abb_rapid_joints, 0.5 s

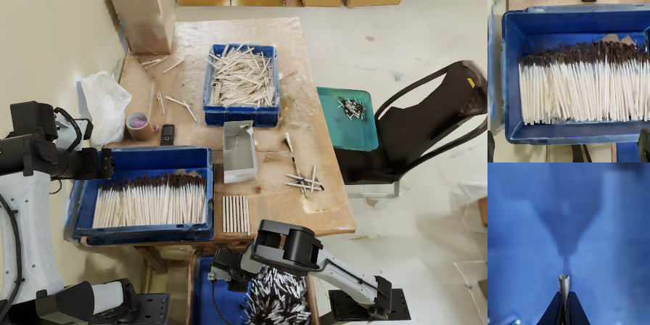R joints 71 148 68 1 -5 -13, 113 49 -163, -2 21 -98, 100 -8 -3, 5. L joints 13 76 98 -84 6 11, 270 376 355, 48 0 -88, 2 -100 1, 98. Camera -112 26 950, 55 -2 -84, -2 -100 1
T_ROB_R: MoveAbsJ [71.4,147.7,68.5,0.6,-4.6,-13.5], vmax, fine, tool0;
T_ROB_R: g_MoveTo 4.6;
T_ROB_L: MoveAbsJ [13.2,76.2,98.5,-84.4,6.2,10.6], vmax, fine, tool0;
T_ROB_L: g_MoveTo 98.2;

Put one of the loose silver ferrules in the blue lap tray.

T_ROB_R: MoveAbsJ [71.5,150.9,70.4,4.1,-3.3,-12.7], vmax, fine, tool0;
T_ROB_R: g_MoveTo 0.1;
